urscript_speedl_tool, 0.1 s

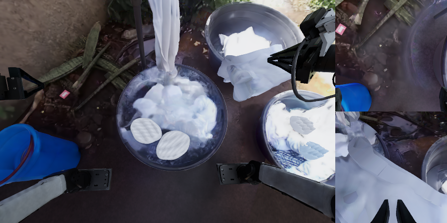R 305 287 254, -54 64 55, 63 -13 76, 9. L -382 301 169, 0 89 46, 100 -1 2, 98. Camera 735, 2 95 32, 100 -2 0

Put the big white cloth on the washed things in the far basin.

speedl(in_tool([0.017, 0.159, -0.035, -0.42, 0.09, 0.23]), a=5) # right
rq_move(255) # right
speedl(in_tool([0.000, 0.000, 0.000, 0.00, 0.00, 0.00]), a=5) # left
rq_move(0) # left
